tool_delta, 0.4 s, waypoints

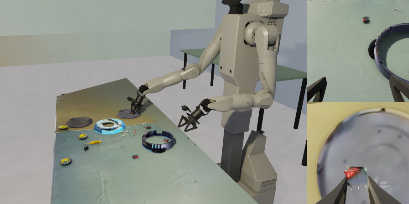R -169 869 2131, -44 85 -28, -54 -1 84, 28. L 181 734 1543, -73 59 -33, -31 14 94, 89. Base. Camera 898, 0 34 94, 100 0 0

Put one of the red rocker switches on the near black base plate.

R500500500500500500518 L500500500 B500500500
